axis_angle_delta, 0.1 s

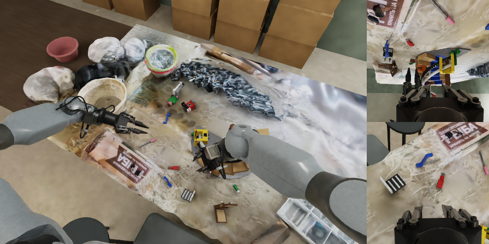R 449 55 88, -10 39 -92, 66 72 23, 41. L 470 297 166, 28 -89 -36, 95 30 0, 25. Camera 135 -39 949, 47 23 -85, 44 -90 0

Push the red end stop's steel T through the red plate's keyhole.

right position: -0.4 3.8 -2.0; rotation: 0.04 0.71 -0.70 14.0; gripper: 4.2
left position: 0.0 0.0 0.0; rotation: 0.05 -0.98 0.21 0.1; gripper: 2.5
